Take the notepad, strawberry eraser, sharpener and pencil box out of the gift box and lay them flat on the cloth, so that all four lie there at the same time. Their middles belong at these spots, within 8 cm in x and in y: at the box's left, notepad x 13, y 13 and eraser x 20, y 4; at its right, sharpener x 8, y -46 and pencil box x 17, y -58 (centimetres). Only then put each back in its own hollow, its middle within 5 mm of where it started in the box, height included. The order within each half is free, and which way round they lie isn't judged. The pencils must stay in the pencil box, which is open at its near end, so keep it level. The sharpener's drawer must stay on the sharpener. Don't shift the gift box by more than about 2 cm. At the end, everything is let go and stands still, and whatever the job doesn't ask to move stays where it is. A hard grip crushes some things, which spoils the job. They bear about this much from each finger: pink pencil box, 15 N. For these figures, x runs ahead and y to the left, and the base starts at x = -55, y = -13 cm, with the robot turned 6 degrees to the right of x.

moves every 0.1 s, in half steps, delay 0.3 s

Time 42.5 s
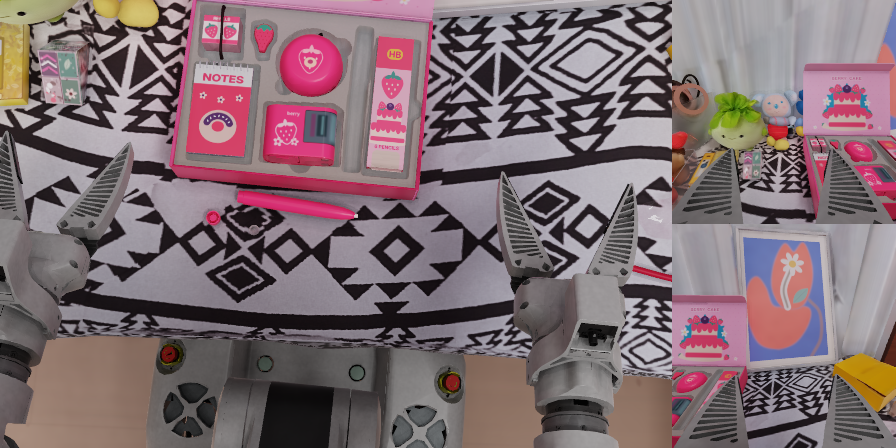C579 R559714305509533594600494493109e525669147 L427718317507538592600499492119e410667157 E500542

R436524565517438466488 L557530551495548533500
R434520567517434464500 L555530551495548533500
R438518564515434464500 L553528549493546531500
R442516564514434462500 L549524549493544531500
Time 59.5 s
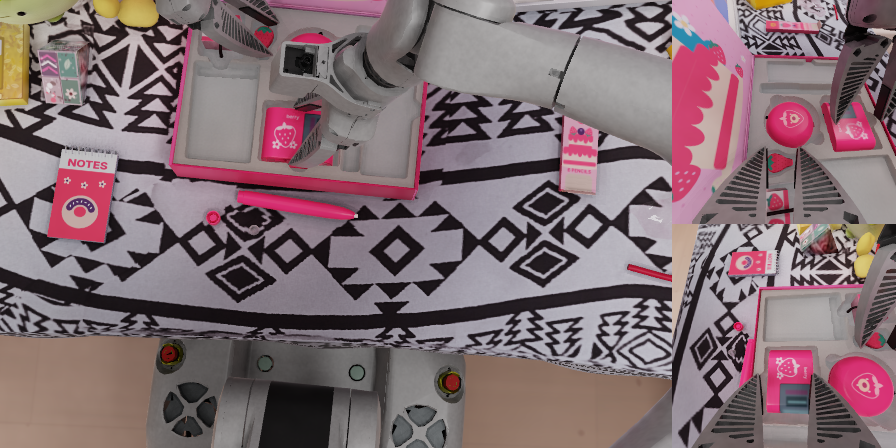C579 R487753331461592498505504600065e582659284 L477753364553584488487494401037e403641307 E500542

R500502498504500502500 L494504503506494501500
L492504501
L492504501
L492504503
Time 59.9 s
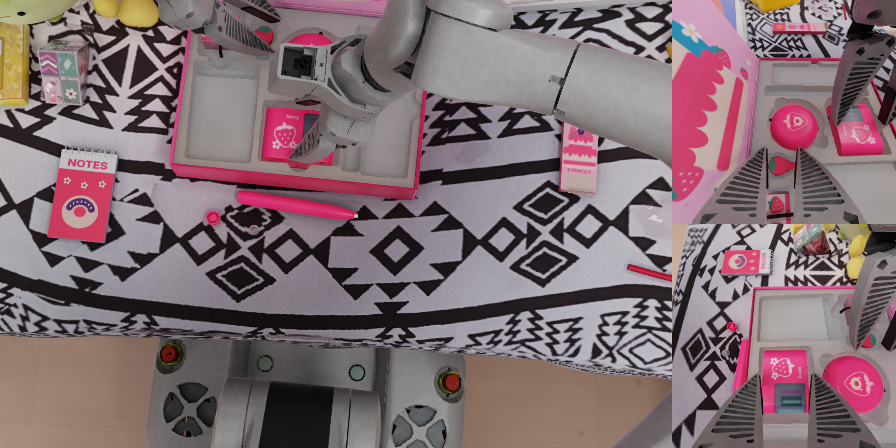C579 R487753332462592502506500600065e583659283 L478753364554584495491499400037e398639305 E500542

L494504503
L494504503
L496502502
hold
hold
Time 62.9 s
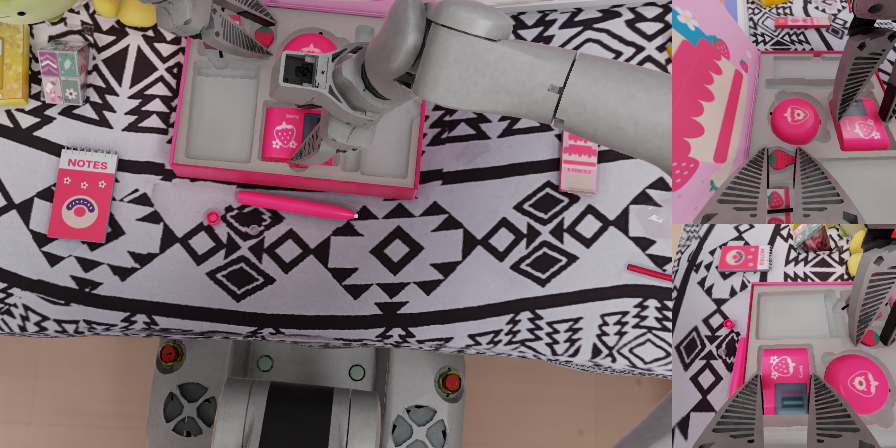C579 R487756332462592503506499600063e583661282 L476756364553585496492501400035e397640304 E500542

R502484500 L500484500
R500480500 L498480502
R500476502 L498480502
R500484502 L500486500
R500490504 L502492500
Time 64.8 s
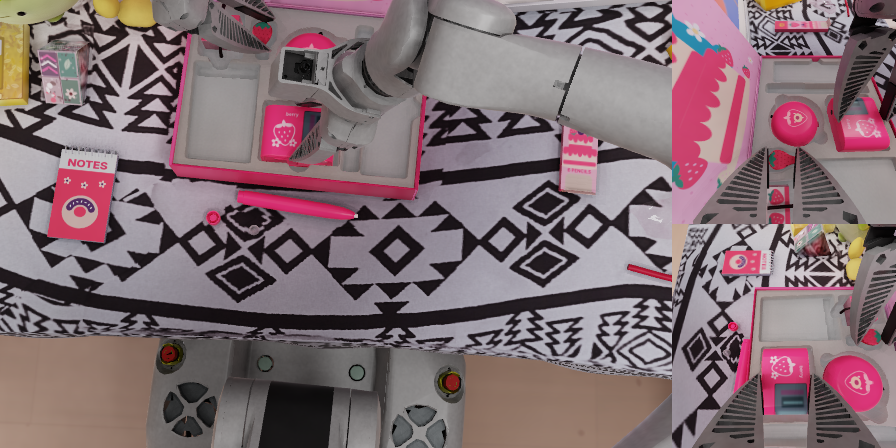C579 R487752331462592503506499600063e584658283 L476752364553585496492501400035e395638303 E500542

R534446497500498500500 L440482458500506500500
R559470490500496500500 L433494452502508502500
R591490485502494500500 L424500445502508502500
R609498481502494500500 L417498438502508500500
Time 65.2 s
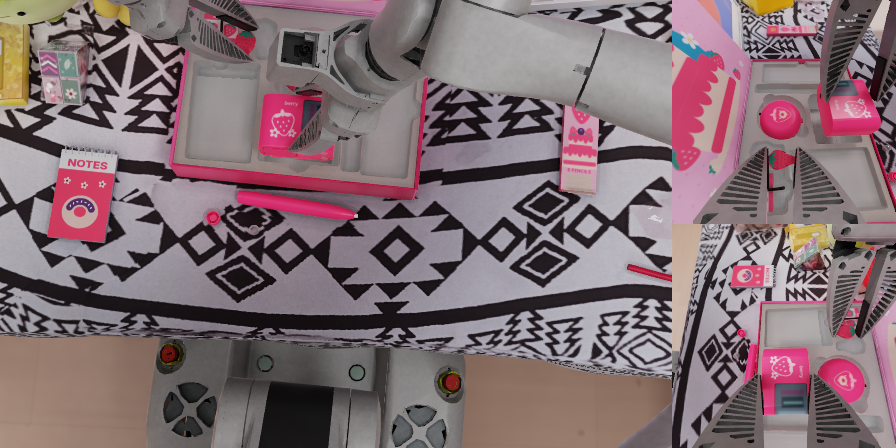C579 R489740331462592502506500600063e586653282 L470747358553584494490500401035e387634298 E500542

R624500476500494500500e575500406 L415500438502508500500
R632500475500494502500e568506395 L420500440500508500500
R637510464498494502500 L428508445500508500500
R637510464498494500500 L435518450502508500500e467510453
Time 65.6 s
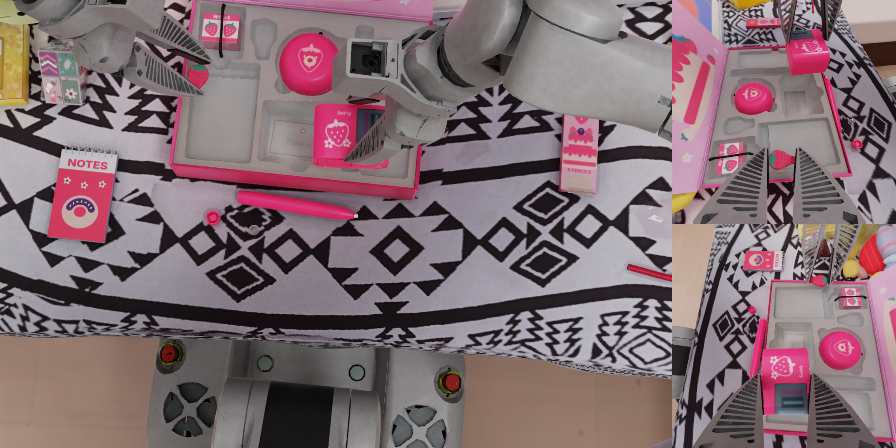C579 R507737327462593501501499600063e598649271 L455746346552585492484500401035e376632289 E500542

R624512472500494500500 L450542459502506500500
R614514477500494500500 L460566464
R584546480 L476576480
R563578484498498500500 L489576491
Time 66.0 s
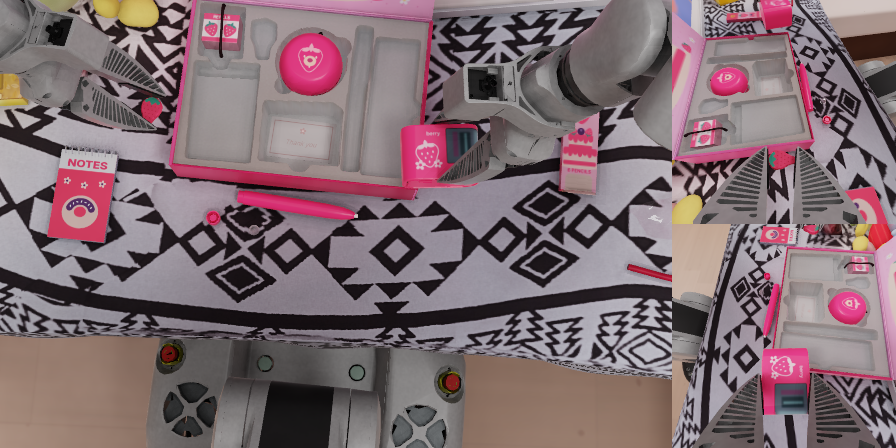C579 R534738321462592498495500600063e609649251 L441748336552585490479501402035e369633280 E500542

R531586485 L497564494
R509582491 L498550496
R497558492 L498534496
R497538492 L498526496
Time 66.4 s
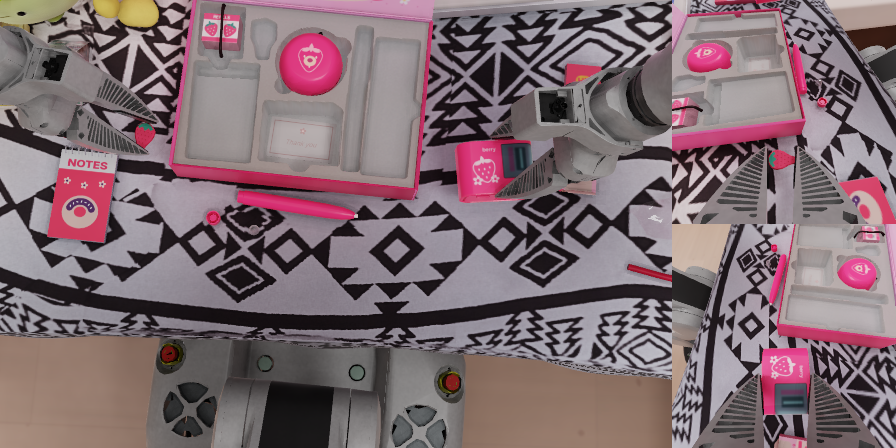C579 R550748318462592498493499600063e611651242 L437761333552585489479501402035e369638280 E500542

R499520494 L498516498
R499512494 L498510498
R500508496 L496506500
R500506496 L496504500
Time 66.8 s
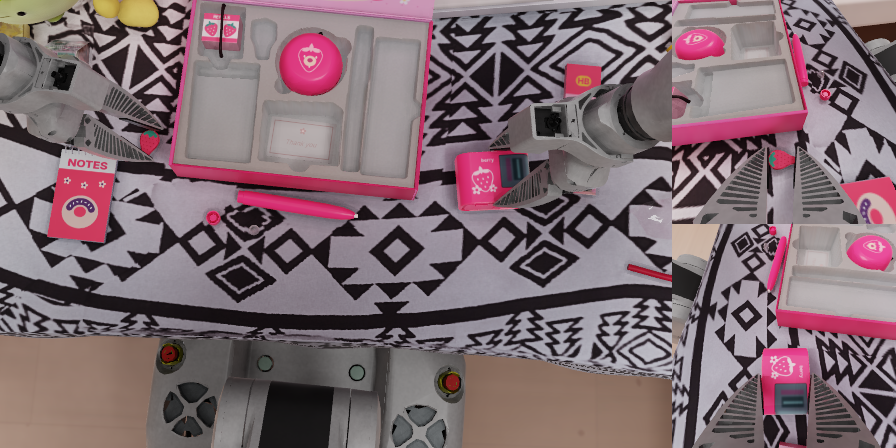C579 R550757318462592497493500600063e611653243 L438767332552585489479500402035e371641283 E500542

R500506496
R499506494
R500506496
hold
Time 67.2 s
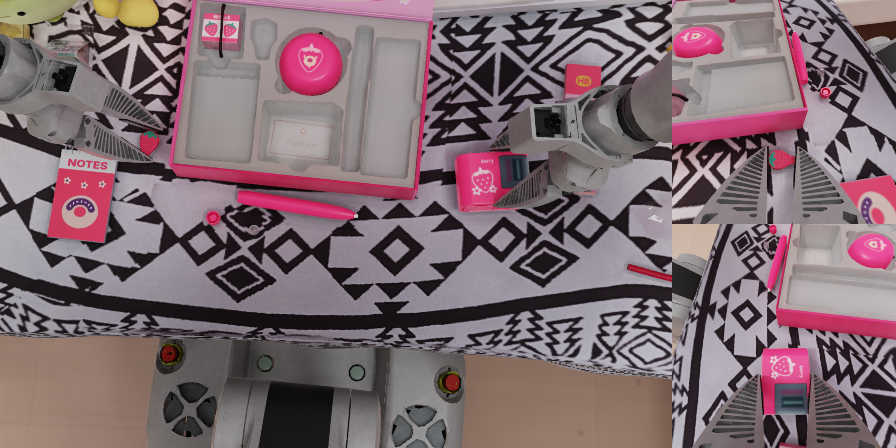C579 R550757318462592497493500600063e611653243 L437767332552585489479500402035e371641283 E500542

hold
hold
hold
R500498500500500500518 L500500500500502500540
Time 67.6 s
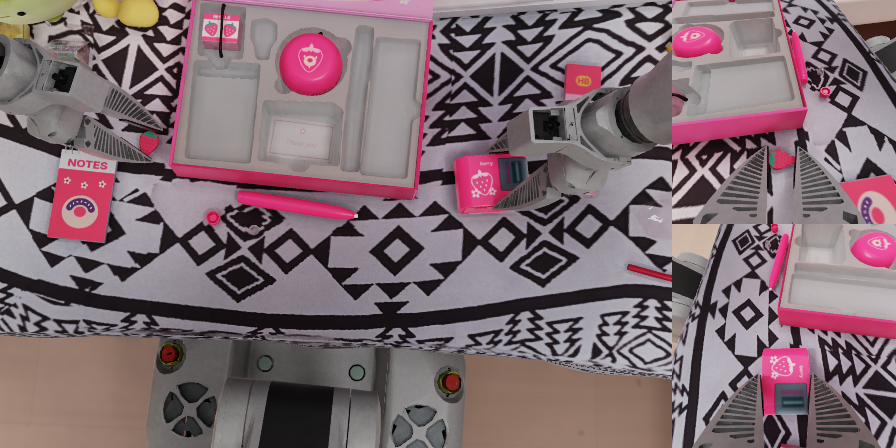C579 R550758317462592497492500600063e610654243 L437767332552585489478501402035e371641283 E500542

R500498500500500500518 L500500500500502500540
R500484500500500500511 L500494498498500500540
R500470500 L500488498498500500540
R507452505502494500500 L500476500500500500538
R511440511504488498500 L500466502500500500521
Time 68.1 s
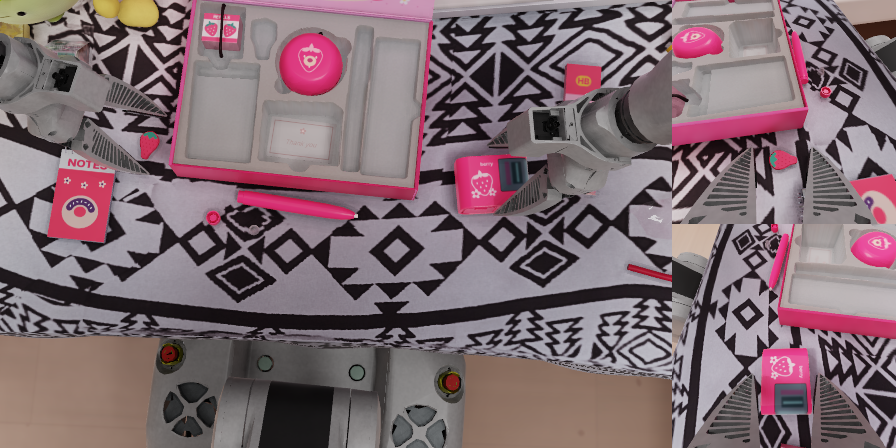C579 R550758317462592497492500600079e611653243 L437767332552585489478501402076e371641283 E500542

R522458518508474495500 L498460502500500502507
R530480523511462493500 L496458502
R537492528513450489500 L487466495503496508500
R541494532513442487500 L477476490504494516500
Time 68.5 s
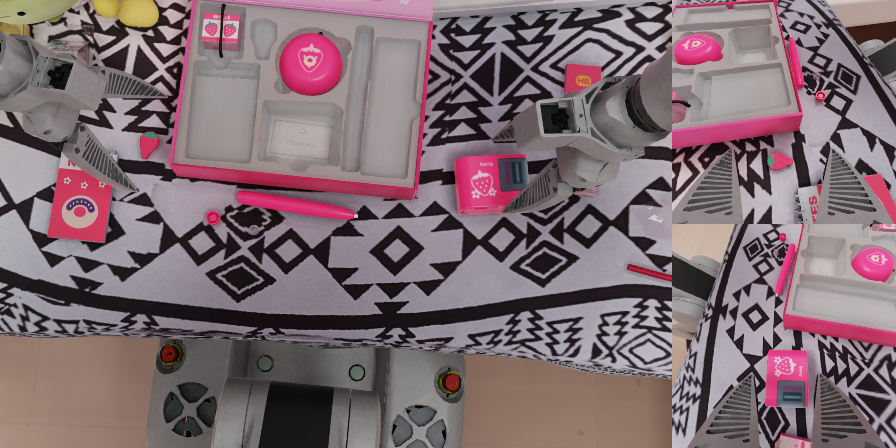C579 R552750317463593495485499599079e611652243 L437763331552585488477500403118e370639281 E500542

R542494534513438487500 L471486487504494520500
R544494536513438487500 L466496483504494522500
R544494536513438489500 L459500476505492526500
R544494534513438489500e482482546 L453502473507490529500
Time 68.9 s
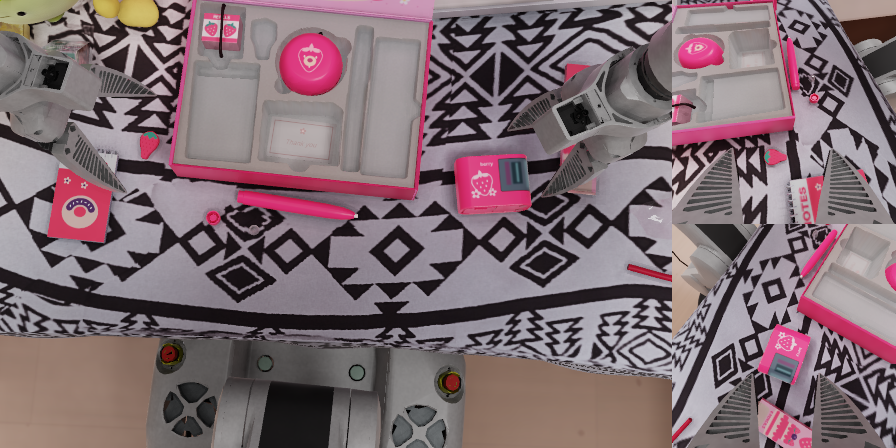C579 R560749321474596491450494586079e609651250 L434758329545589490479500402118e366634276 E500542

R544494534515438486500e482478544 L451502471507490533500
R543484544517436486500 L451500469505490534500
R538490536513440489500 L457500470505490530500
R533498531511446491500 L459500474507492527500
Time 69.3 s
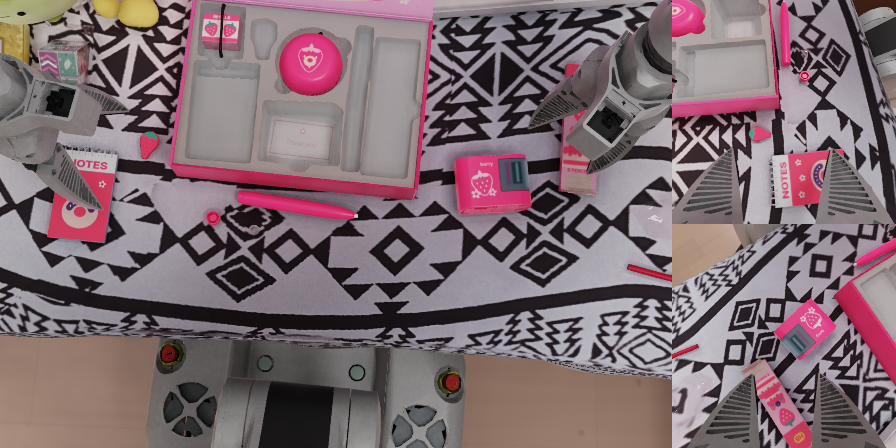C579 R570750326487599491417494555079e605650259 L426759324527596496484500401118e363632269 E500542

R522530522507460493500 L467500487506494523500
R515562511506472495500 L473506491506494520500
R504562502502486498500 L485514493503496512500
R495552494 L496518496
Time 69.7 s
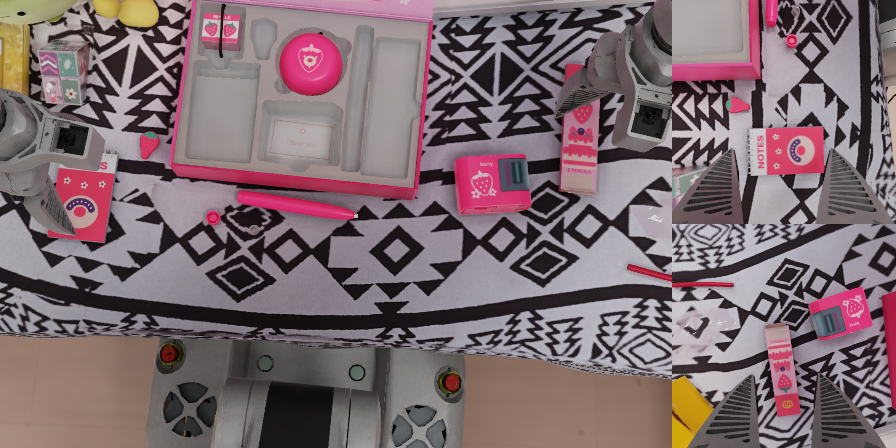C579 R580750334499600498401499517079e602649265 L417760317506600500489500401118e362631267 E500542

R494526501 L500512498
R496508502 L498506496
R498500504
R499498506
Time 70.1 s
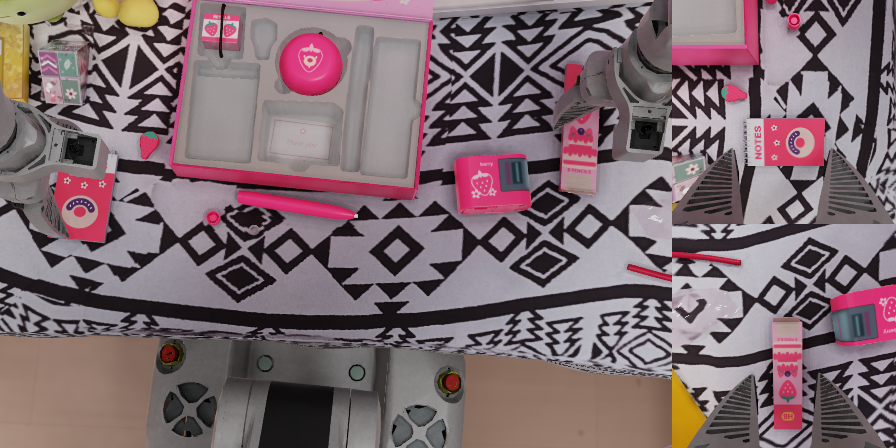C579 R581761334501600499400501507079e600654267 L414762316499600503491502400118e363632269 E500542

R499498506
R499498506
hold
hold
hold
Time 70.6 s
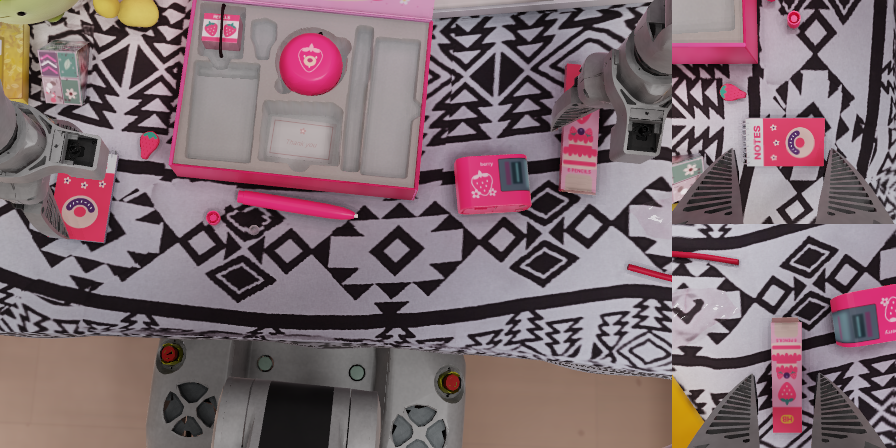C579 R581762334501600499400501507079e600654267 L414763316499600502491502400118e363632270 E500542

hold
R500508500500500500495 L500508500
R500514500500500500495 L500516498
R500518500500500500491 L500520496
R500516500500500500491 L500518496
R500512500498500500491 L502514498
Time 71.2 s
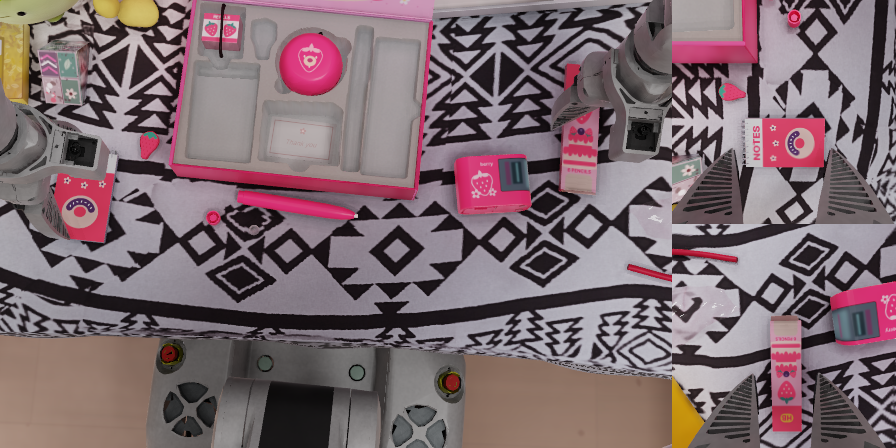C579 R581762335501600500400501507076e600655267 L414764316499600502492502400118e363632270 E500542

R500510500500500500491 L502512498
R500512498500500500493 L502510500
R500510496 L504508500
R502508498 L504510500
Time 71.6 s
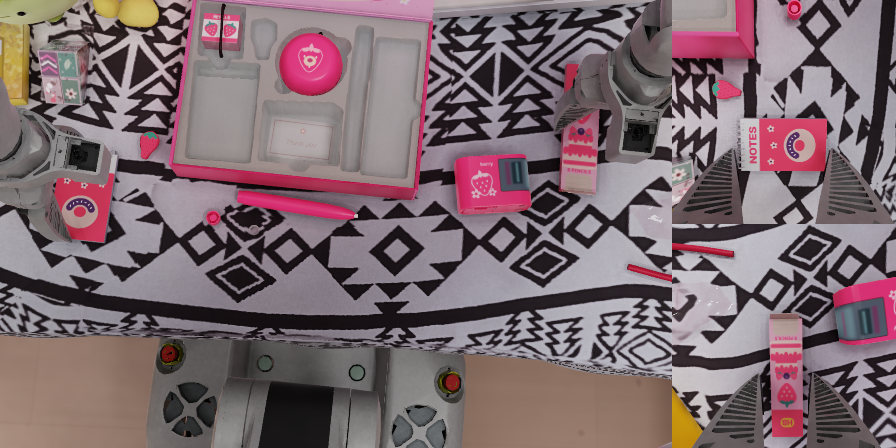C579 R581765335501600500400501507061e599656268 L413767316498600502492502400118e364633271 E500542

R500510500 L504512500
R500510500 L504510498
R500506500e500492504 L504506498e505492510
Re500490504 L504502500e505492510
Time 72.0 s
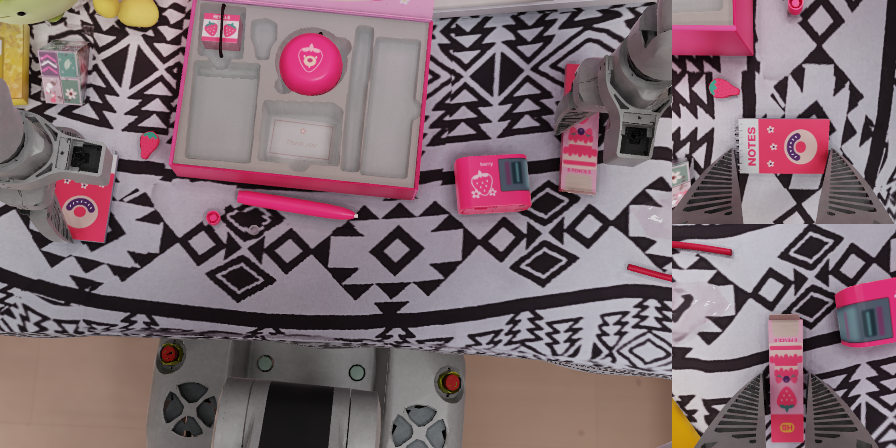C579 R581767335500600499400501508057e599657267 L413769316498600502492502400118e364634272 E500542

R500500500 L500500500500500500500 B500500500
R500500500 L500500500
R504500498 L502492498
R504500498 L502490498
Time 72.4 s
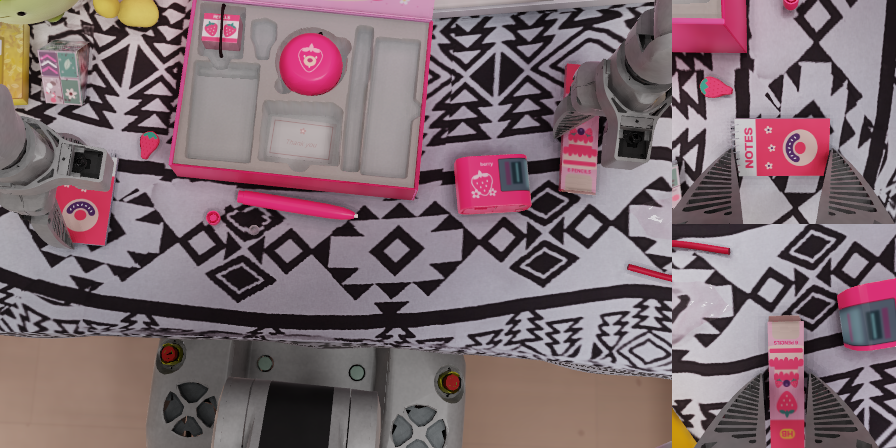C579 R581768334500600499400500507057e599656268 L413771314498600501492501400119e365634273 E500542

R504502498 L500492502
R504502498 L498496502
R504502498 L500496502
R504500498
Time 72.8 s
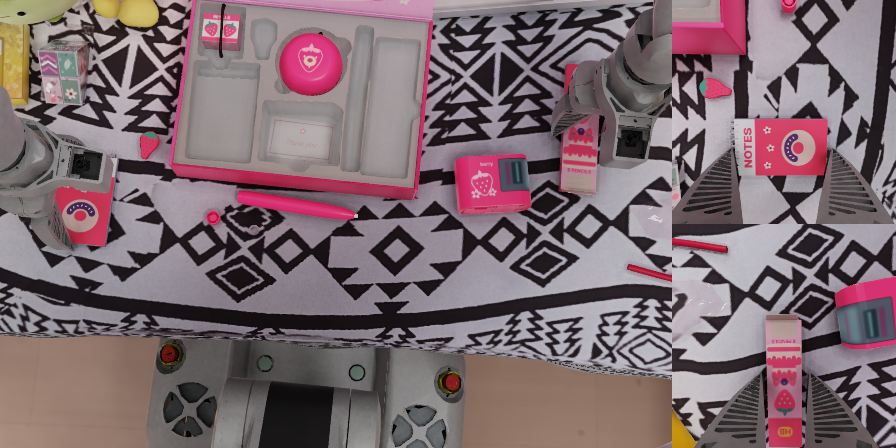C579 R580768335500600500400500507057e599656268 L413770314498600501493501400119e365633272 E500542

L500498504
hold
hold
hold
hold
